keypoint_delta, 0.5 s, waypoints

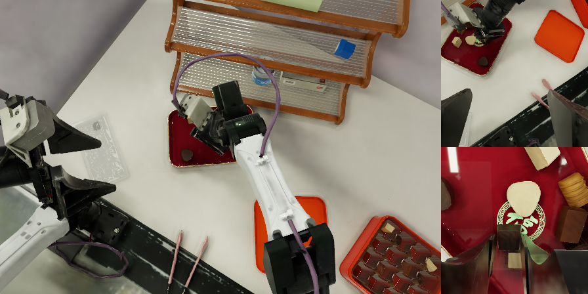R -17 735 226, -46 85 24, 47 0 88, 26. L -193 442 96, 84 44 33, 46 -24 -86, 86. Camera 761, 0 96 27, 100 0 0

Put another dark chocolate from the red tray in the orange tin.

R509427498502499507495498496 L501500498499500503498500502
